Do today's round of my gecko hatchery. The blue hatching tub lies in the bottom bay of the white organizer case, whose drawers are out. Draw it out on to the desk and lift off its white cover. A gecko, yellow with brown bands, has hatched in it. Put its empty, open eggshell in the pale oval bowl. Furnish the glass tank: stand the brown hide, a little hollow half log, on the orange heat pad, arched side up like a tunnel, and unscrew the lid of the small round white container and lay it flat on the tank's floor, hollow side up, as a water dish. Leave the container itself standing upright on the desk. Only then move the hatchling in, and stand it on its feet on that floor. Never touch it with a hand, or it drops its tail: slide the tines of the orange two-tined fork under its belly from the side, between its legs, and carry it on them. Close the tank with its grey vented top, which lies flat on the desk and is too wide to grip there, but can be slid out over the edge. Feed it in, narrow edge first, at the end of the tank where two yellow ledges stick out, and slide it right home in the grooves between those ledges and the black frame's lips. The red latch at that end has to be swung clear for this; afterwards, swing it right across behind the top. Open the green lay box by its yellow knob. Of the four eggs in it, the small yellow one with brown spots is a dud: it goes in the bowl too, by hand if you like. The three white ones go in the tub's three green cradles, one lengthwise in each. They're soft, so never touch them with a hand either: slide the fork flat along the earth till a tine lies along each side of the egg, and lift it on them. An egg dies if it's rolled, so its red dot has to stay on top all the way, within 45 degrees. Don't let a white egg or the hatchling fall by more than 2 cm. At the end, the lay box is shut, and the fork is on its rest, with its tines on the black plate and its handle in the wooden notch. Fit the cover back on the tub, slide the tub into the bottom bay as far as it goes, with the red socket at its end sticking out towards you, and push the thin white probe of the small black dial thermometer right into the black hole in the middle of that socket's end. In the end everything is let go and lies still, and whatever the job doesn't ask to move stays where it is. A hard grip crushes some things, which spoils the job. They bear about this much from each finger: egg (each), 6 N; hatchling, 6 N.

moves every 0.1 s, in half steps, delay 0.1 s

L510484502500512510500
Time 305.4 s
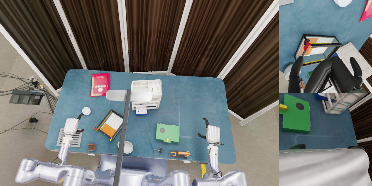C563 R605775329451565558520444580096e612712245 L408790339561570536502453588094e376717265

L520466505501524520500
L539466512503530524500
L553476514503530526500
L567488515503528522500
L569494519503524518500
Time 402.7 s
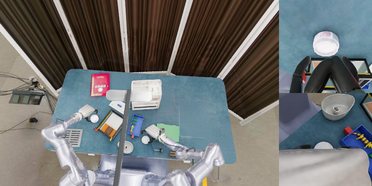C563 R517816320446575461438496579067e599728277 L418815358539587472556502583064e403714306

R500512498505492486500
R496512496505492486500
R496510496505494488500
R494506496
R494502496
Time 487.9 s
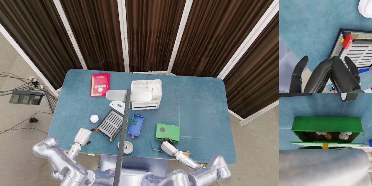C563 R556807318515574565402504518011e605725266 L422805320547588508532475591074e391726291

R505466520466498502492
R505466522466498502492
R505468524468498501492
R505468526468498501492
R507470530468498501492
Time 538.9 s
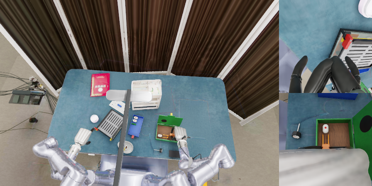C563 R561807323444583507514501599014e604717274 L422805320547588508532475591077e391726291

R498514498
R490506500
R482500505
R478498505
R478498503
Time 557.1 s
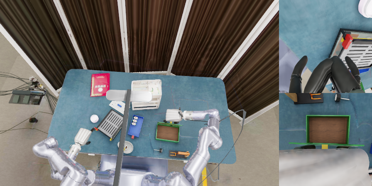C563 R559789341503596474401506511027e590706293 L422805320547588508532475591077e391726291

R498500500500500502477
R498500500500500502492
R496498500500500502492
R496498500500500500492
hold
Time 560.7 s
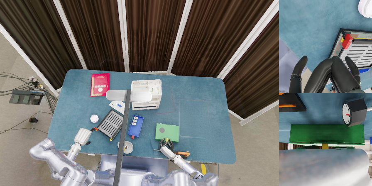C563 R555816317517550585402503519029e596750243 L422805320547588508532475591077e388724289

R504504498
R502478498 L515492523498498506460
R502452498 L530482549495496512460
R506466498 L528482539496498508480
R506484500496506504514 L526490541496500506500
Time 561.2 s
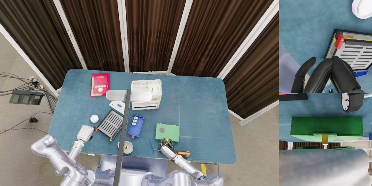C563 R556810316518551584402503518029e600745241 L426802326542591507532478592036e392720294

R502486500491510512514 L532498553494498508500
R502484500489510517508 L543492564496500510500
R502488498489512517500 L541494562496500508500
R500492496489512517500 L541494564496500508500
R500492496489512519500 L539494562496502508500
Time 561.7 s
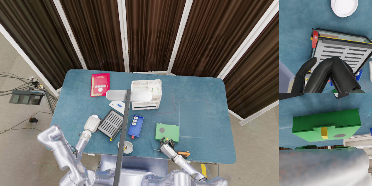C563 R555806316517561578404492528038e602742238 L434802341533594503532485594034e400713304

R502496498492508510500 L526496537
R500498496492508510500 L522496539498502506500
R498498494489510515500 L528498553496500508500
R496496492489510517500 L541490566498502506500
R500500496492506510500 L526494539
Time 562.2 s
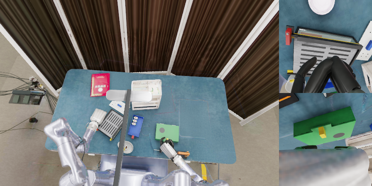C563 R554805315515569571409482537039e602741235 L442801353528596500534490594034e410706310

R500500496492508510500 L524494539500502504500
R498498494489512515500 L528498553498502508500
R496498490487512519500 L541492564498504508500
R500500494492506510500e502498500 L528496537e518488505
R498502494492506510500 L526498537498504502500e516494505
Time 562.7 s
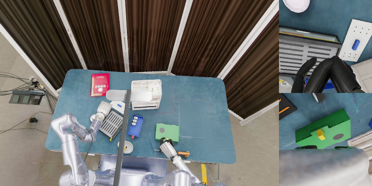C563 R554805313512576564414475545039e602740231 L449800365523597499537493593034e419701314

R494498494491510516500 L528502551496504504500
R494498492489512519500 L541496562500506508500
R494502492487512519500 L547508558498508508500
R494502490487512519500 L547518554496508508500
R494502490489512519500 L545520554498510508500
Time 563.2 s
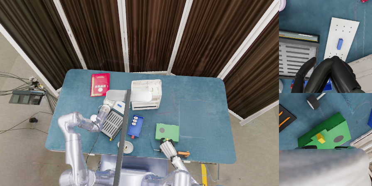C563 R553804311505583555424467556039e601740229 L457801380516599496541497591034e427702315

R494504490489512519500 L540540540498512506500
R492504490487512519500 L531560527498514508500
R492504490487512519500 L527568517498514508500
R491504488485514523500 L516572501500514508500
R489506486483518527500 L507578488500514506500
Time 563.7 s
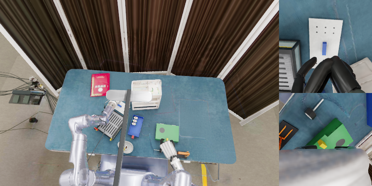C563 R551805309495589545437462568039e600740225 L464813389509600496552499586034e433713316

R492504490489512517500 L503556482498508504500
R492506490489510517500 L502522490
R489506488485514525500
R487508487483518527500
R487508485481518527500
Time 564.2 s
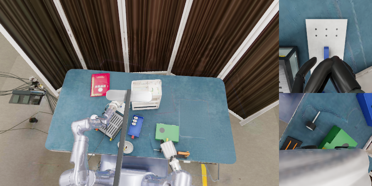C563 R549806306483592535455461580039e598740220 L464820386507600495555501584034e434720315

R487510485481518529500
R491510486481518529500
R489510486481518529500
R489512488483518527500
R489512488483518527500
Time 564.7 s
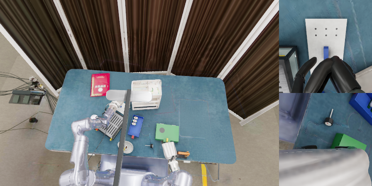C563 R546809302464590525478466592039e595740216 L464820386507600495555501584034e434720315

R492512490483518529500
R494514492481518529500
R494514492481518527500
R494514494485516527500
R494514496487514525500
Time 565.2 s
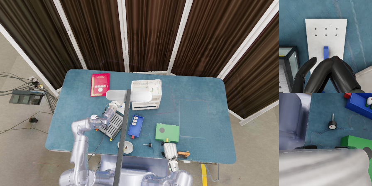C563 R545812300445582518501479598039e594740213 L464820386507600495555501584034e434720315

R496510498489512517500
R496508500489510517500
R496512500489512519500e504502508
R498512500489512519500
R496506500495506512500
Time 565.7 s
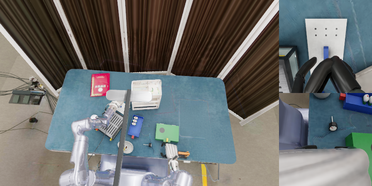C563 R545815299435574516514491599039e593741214 L464820386507600495555501584034e434720315

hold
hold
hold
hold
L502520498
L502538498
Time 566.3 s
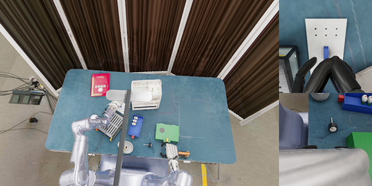C563 R544815299433573516515491599039e594741214 L465821387507600496554500584034e434722314

L502536492
L502528494
L500524498
L500518496498500500468
L500510494496502500468
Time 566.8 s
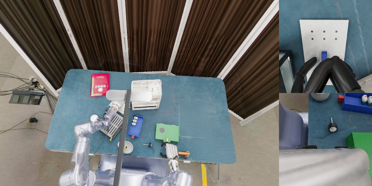C563 R544815299433573516515491599039e594741214 L465827386507600495554500584009e436728312

L498502498498500500494
L496502498500500500494
L498502498500500500494
L500480500
L502458500
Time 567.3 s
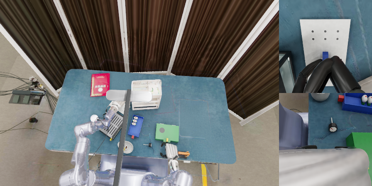C563 R544815299433573516515491599039e594741214 L465827385506600494555502583010e435727312

L502464508
L499480512
L500496502
hold
L500496502
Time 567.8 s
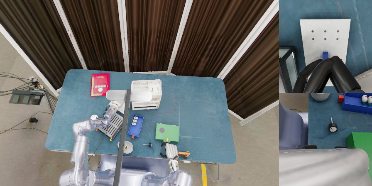C563 R544815299433573516515491599039e594741214 L465823386507600494555501584010e435723314

L500496502
hold
hold
hold
L490472510500508500494
L481442521500514500494
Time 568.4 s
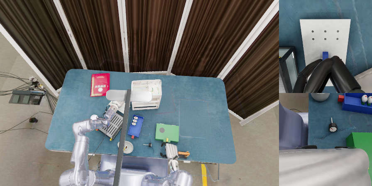C563 R544815299433573516515491599039e594741214 L466821386507600493557501582010e432719314

L467410532502518500494
L467396530500524500494
L468390511502530504494
L472388497504532506494
L488404465502536504494
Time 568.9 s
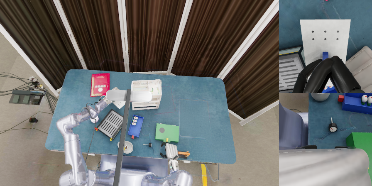C563 R544815299433573516515491599039e594741214 L461796389508599491574500567010e419702313

L497416446504538504494
L509446436502532502494
L515466441502526502494
L523478437500522502494
L514486463502514502494
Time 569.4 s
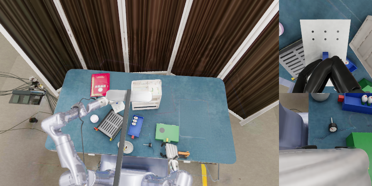C563 R544815299433573516515491599039e594741214 L465783373504600491590501544010e413687309

L516496463500512500494
L524504447500518500494
L531506432498522498494
L516502459498512500494
L518510465500510500494
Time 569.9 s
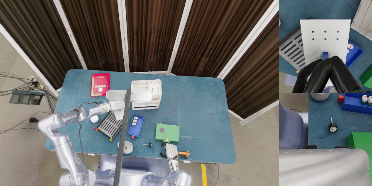C563 R544815299433573516515491599039e594741214 L471782361503600491595500531010e412685308

L530518455500516500494e494514502
L541524438496520498494
L526516461498514500494
L526524467498514500494
L538534462500520500494
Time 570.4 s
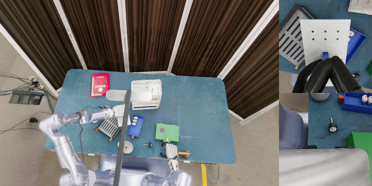C563 R544815299433573516515491599039e594741214 L478786352501600491598500518010e412688309

L546542452500522500494
L529526471500514500494
L529532479498514498494
L537546482500520500494
L545560470498524500494
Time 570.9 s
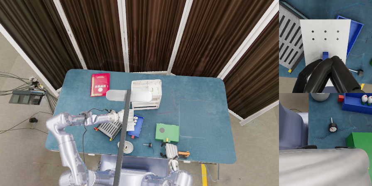C563 R544815299433573516515491599039e594741214 L487795345500600491600500501010e417695312

L531538481498514500494
L526542491498514500494
L528552501500518500494
L530556495500520500494
L528546493498518500494
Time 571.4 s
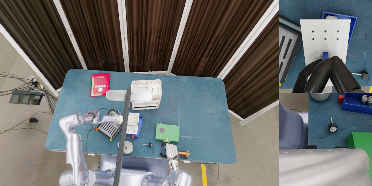C563 R544815299433573516515491599039e594741214 L495807343499600490599499487010e426707315

L518538497500514500494
L514530499500510500494
L510526500500508500494
L508522500500508500494
L506520498
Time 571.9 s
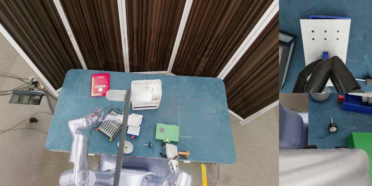C563 R544815299433573516515491599039e594741214 L498814344499600491598499478010e432717315

L504518498500504500494
L504516498500506500494
L504516498
L504516498
L502512496
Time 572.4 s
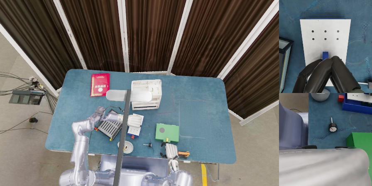C563 R544815299433573516515491599039e594741214 L499817345498600491597499475010e435722314

L500506496
L498502498
hold
hold
L498504498
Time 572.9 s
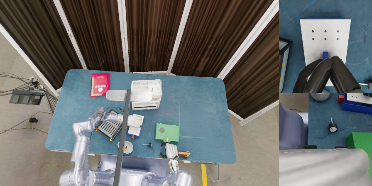C563 R544815299433573516515491599039e594741214 L499817345498600491597499475010e435723314

hold
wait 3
L500504498
L498508498
L498510498
L500510498
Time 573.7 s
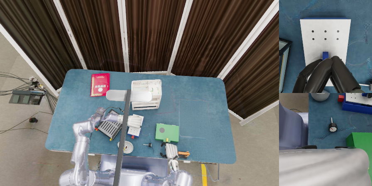C563 R544815299433573516515491599039e594741214 L499819345498600491597499475010e435724313

L502508498
L500508498
L500508498
L500508498
L500504500
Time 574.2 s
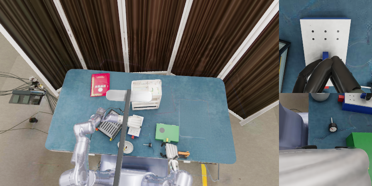C563 R544815299433573516515491599039e594741214 L499820345499600491597499475010e435726313

L500504498
L500504498
L498504498
L498504498
L498504498
L498504498
L500504498
L498504498
L498504498
L498504498
L498504498
hold
L498502498500500502524
L498502498500500502524
L500502498500502502514
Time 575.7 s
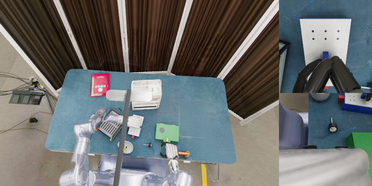C563 R544815299433573516515491599039e594741214 L499821344499600491597499475022e436727313

L498502500500500502505
hold
hold
hold
L500476502500502500506
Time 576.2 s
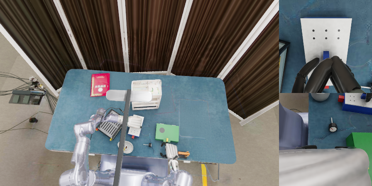C563 R544815299433573516515491599040e594741214 L499820344498600491597499475023e434724313

L502448502502502500506
L495446480516498499500
L486456459530496499500
L484476459514494499500
L482492465510492498500
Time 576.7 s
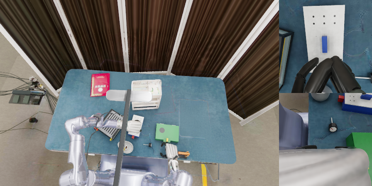C563 R544815299433573516515491599040e594741214 L497813335498600504596503474027e425714314

L482502461518496497500
L483506445510494500500
L488502463508494500500
L493500480
L494506490504496498500
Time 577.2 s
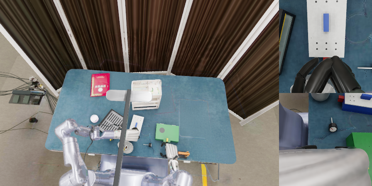C563 R544815299433573516515491599040e594741214 L494814325498599515597506476027e413718310

L498510490510498498500
L497514484506496498500
L499510488506496498500
L498506492
L498506492504498498500
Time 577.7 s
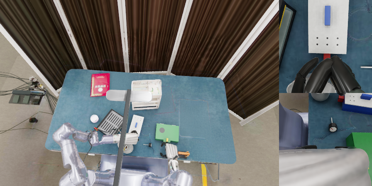C563 R544815299433573516515491599040e594741214 L493817322498597522597507477027e409724307

L500506496506498500500
L500506494504498498500
L500504496
hold
L500496506
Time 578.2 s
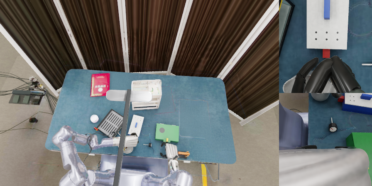C563 R544815299433573516515491599040e594741214 L493819320499597525597507477027e407727305

L500496506
L500496508
L500496506
L500498504
hold
hold
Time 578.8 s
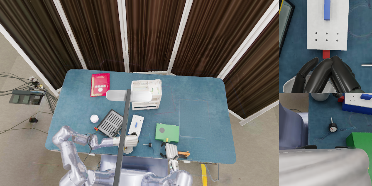C563 R544815299433573516515491599040e594741214 L493819321499597526597507477027e408728304

hold
L502518506502500502500
L502532508
L504530500
L506524498
L506522500
L504516498
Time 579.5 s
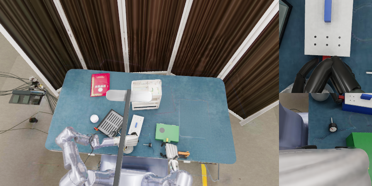C563 R544815299433573516515491599040e594741214 L493825323498596527597508478027e410731304

L504506496500500500470
L502502496500500500470
L502502496498500500489
L500502496500500500488
L500502496500500500488
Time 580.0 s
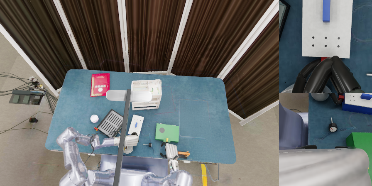C563 R544815299433573516515491599040e594741214 L494826323498596528597508478015e411732304

L502486498
L502468500
L500474504
L498488508
L498498504
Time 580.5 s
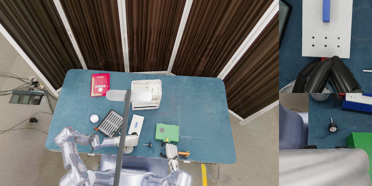C563 R544815299433573516515491599040e594741214 L494822322498596526597508478015e409730304

L500496502
L502496502
L502498502
L500498502
hold
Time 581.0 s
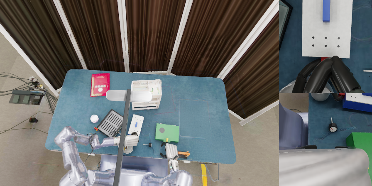C563 R544815299433573516515491599040e594741214 L494822322498596527597508478015e410732303

L519494511504490498490
L535490520506478498490
L551500514500476496490
L554514509498478496490
L534512502498488498490
L532510501496490496490
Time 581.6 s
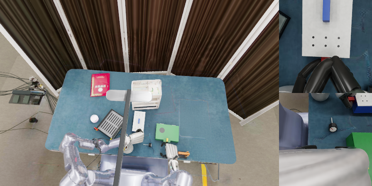C563 R544815299433573516515491599040e594741214 L503822328494595531600508494015e411741298

L535506510502490498490
L540504508502488498490
L528504501500492498490
L520502503500492498490
L517500511502492500490
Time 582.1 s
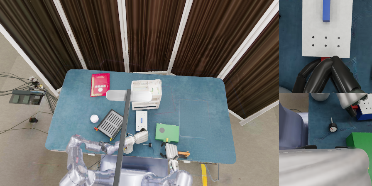C563 R544815299433573516515491599040e594741214 L509823331492594533600508503015e418746297

L516500509500492498490
L514502507502494498490
L512502507502494498490
L514500507502494500490e524500509
L514500507502494500490e527498511
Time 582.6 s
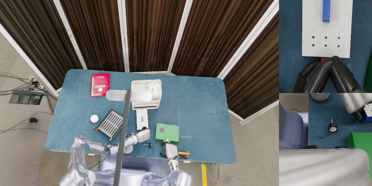C563 R544815299433573516515491599040e594741214 L512824334490594534599507510015e422748297

L510500502
L504502498
hold
hold
L504500498
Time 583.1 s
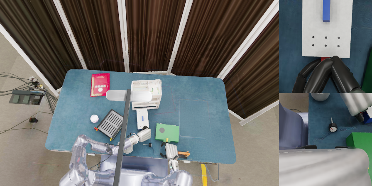C563 R544815299433573516515491599040e594741214 L513824334490593534599507511015e425748298

L504500498
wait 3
L500500504
L498500510
L499500514
L497500518
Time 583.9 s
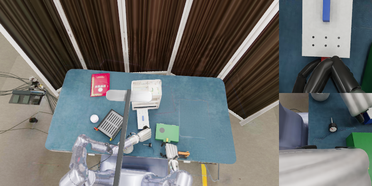C563 R544815299433573516515491599040e594741214 L514824335490594534599506511015e425748298

L497498512
L497498512e505486514
L499500514e507484516
L497498514
L496498508
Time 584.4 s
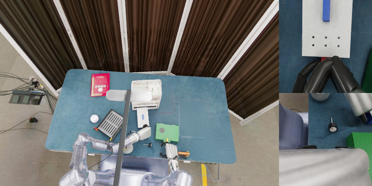C563 R544815299433573516515491599040e594741214 L513824338490594534599506511015e426746300

L498500504
L498500502
hold
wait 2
L497500520496500500490
L496500538494500500490
